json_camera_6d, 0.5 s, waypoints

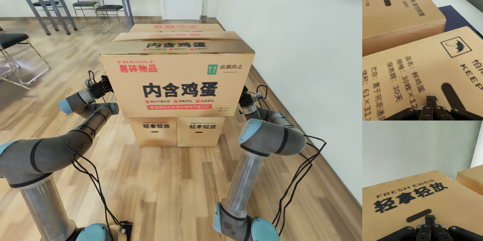R 304 -235 796, -49 -84 -25, -1 -27 96, 0. L -334 -235 793, 81 -54 22, 0 -38 -93, 0. Camera 973, 0 -68 -73
{"right": {"position": [0.304, -0.235, 0.796], "rotation": [0.873, -0.472, -0.125, -0.011, -0.275, 0.961], "gripper": 0.000}, "left": {"position": [-0.334, -0.235, 0.793], "rotation": [-0.588, -0.750, 0.302, 0.004, -0.377, -0.926], "gripper": 0.000}}

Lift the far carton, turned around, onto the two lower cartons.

{"right": {"position": [0.297, -0.236, 0.802], "rotation": [0.871, -0.473, -0.135, -0.008, -0.289, 0.957], "gripper": 0.000}, "left": {"position": [-0.334, -0.234, 0.801], "rotation": [-0.588, -0.752, 0.298, 0.002, -0.370, -0.929], "gripper": 0.000}}
